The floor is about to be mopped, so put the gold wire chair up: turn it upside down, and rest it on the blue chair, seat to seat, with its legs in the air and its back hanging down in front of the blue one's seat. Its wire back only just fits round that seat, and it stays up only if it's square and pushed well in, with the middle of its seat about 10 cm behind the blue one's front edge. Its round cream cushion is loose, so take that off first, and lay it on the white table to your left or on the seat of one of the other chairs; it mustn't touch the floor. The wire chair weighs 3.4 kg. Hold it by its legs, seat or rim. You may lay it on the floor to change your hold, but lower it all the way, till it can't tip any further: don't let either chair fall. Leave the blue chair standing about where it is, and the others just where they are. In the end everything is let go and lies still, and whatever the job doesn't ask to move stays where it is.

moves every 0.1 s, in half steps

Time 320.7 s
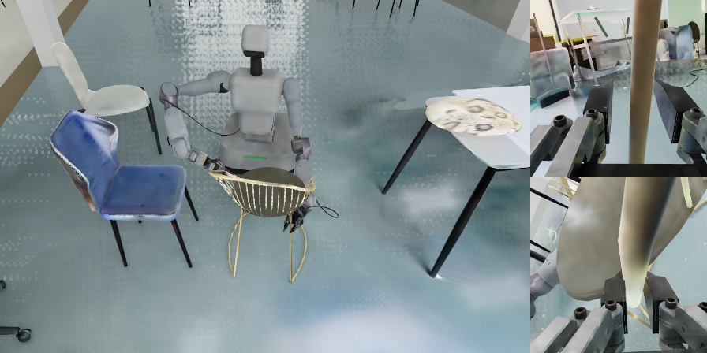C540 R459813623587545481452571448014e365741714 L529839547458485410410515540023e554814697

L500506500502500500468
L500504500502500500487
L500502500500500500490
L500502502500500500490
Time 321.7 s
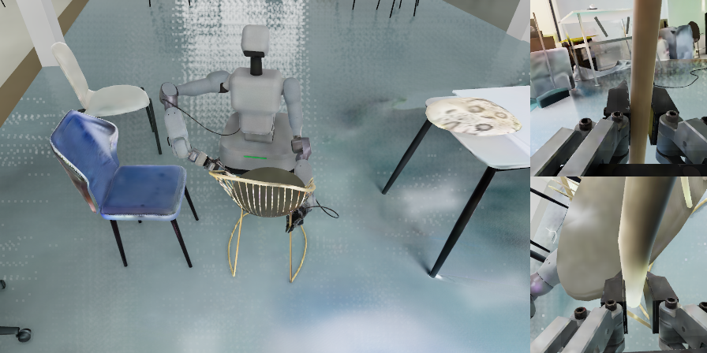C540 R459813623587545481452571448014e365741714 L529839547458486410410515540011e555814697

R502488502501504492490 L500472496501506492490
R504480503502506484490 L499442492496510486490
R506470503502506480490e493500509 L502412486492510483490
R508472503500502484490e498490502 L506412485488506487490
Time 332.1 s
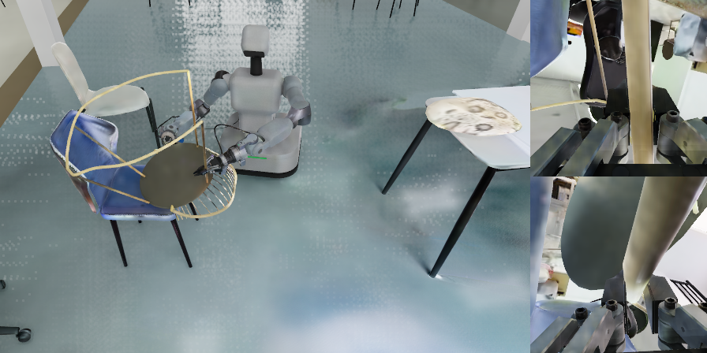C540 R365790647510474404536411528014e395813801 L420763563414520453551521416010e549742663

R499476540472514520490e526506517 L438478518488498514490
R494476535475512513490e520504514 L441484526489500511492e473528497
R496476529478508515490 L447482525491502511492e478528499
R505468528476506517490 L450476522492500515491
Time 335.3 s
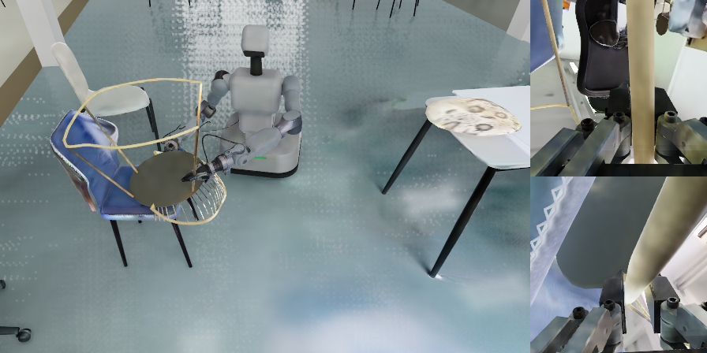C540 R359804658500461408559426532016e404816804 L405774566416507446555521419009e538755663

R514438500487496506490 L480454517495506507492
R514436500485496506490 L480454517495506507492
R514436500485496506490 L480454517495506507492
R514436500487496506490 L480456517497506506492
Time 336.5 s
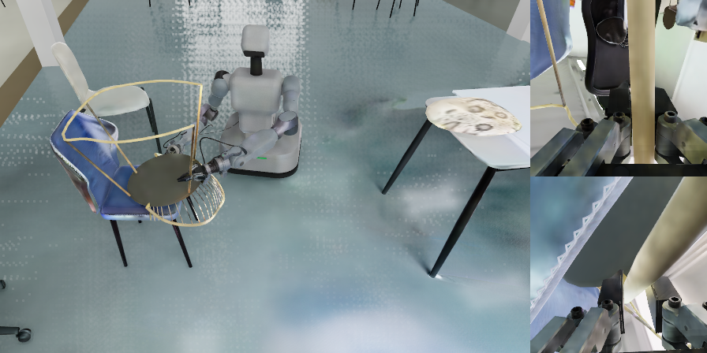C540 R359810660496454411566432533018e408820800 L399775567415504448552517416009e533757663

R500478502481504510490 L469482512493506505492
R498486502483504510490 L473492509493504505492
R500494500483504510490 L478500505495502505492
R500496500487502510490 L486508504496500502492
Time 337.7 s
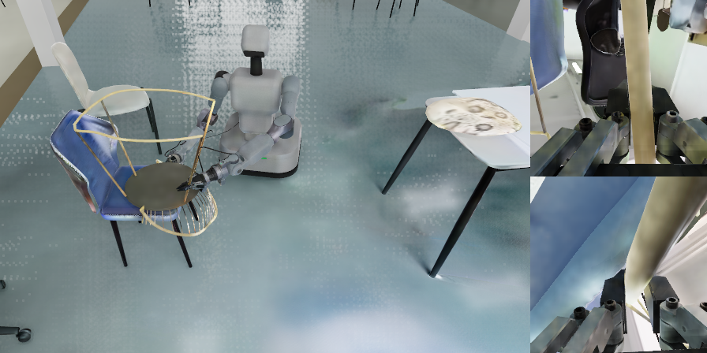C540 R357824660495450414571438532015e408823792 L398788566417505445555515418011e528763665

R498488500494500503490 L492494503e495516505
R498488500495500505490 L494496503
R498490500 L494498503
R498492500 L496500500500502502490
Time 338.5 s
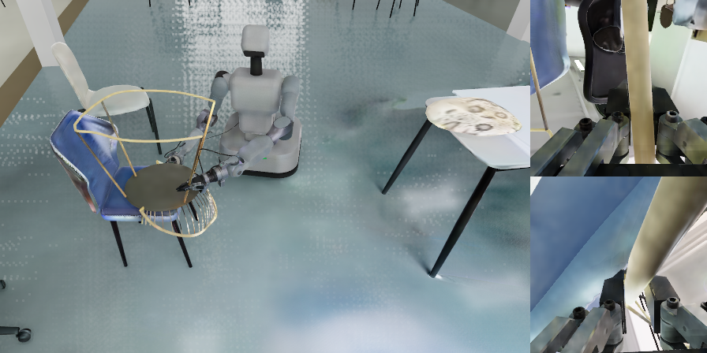C540 R357825660496448415572439534016e408824789 L397789566416503446554515417011e527766666

R496492500
R496492500
R496492500
R496492500
R496494500
R498494500
R498494500
R498496500
R498496500500500500518 L500502500500500500540
R500498500500500500517 L500500498500500500540
R502502500502500500514 L502498498500500500533
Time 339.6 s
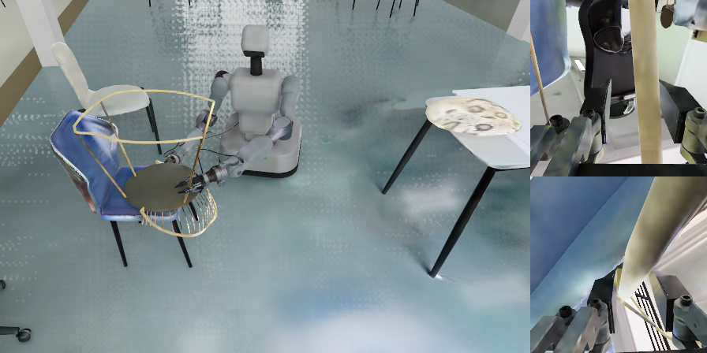C540 R356823660497447416573441534030e407824789 L397789567416503446554515417041e527767666

R506514499504498498505 L503496496500500500514
R507520509 L517496504
R504522520 L530496512
R503530538 L550494526
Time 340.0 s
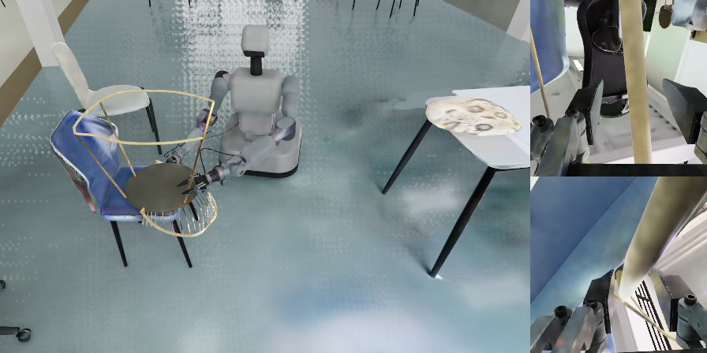C540 R357825662497447415572440535032e408824791 L401789568416503445554516417049e533766665

R500534550 L556492541
R499532557 L558488547
R499524559 L553484552
R501514560 L553476550
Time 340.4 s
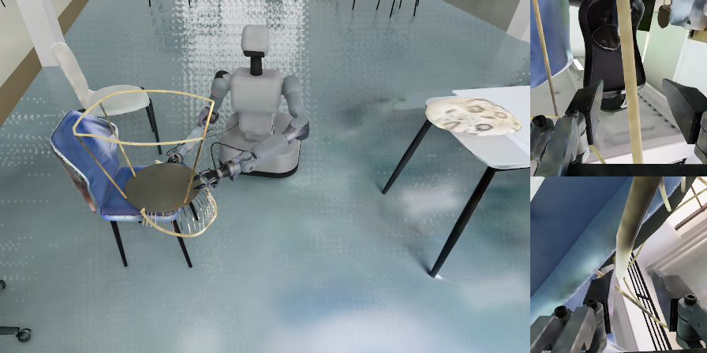C540 R357830674497447415572440535032e410822796 L414788576416503445554516418049e551765665

R502510562e497480545 L554470548
R502504550e495480537 L543472537e564498512
R504506534 L530478529e546502512
R504502516 L514486516
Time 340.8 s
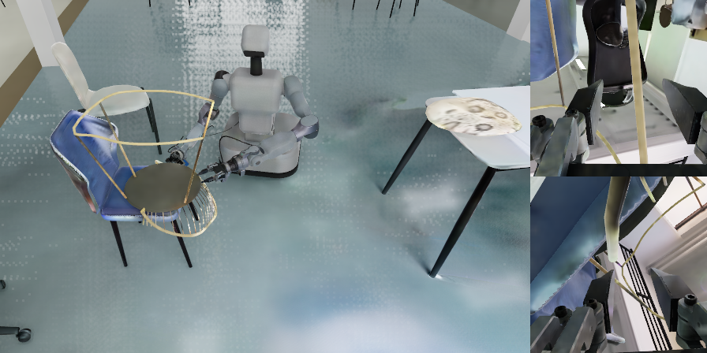C540 R358831682497448415572440534032e410819802 L422784582416503446554515417049e562764667

R499502506 L505492505
L500496500
L502496498
L502496498
L502496498
L502496498
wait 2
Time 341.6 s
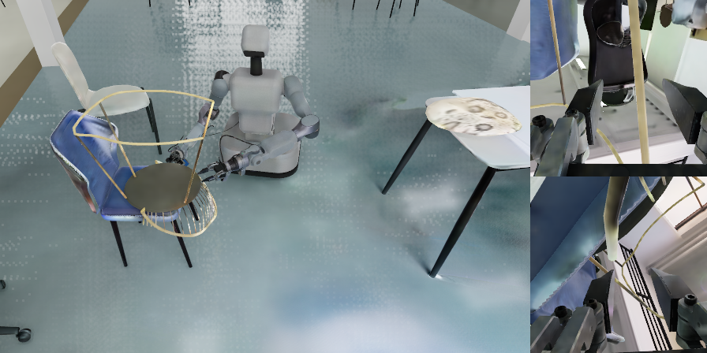C540 R357831683497448415572440534032e410819803 L422783582416503446553515417049e563764667

hold
hold
hold
hold
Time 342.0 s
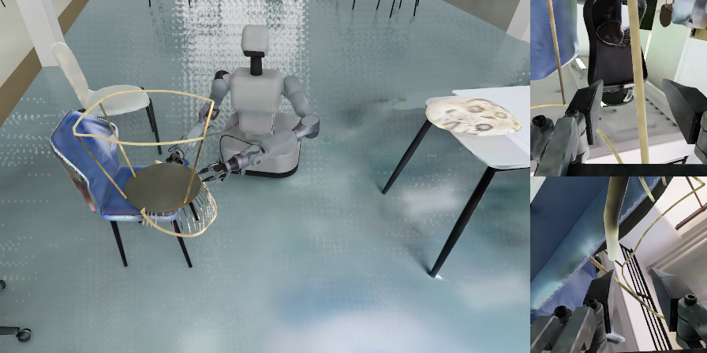C540 R357831683497448415572440534032e410819803 L422783582416503446554515417049e563764667

hold
hold
hold
hold
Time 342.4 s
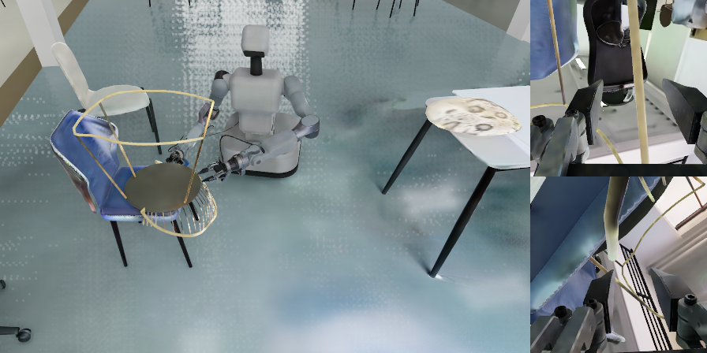C540 R357831683497448415572440534032e410819803 L422783582416503446554515417049e563764667

hold
hold
hold
hold
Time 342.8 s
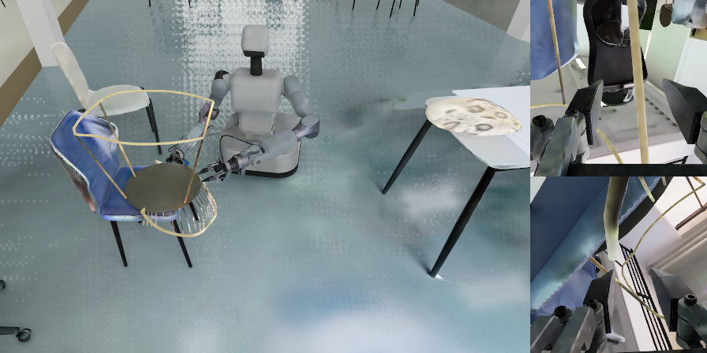C540 R357831683497448415572440534032e410819803 L422783582416503446554515417049e563764667

done
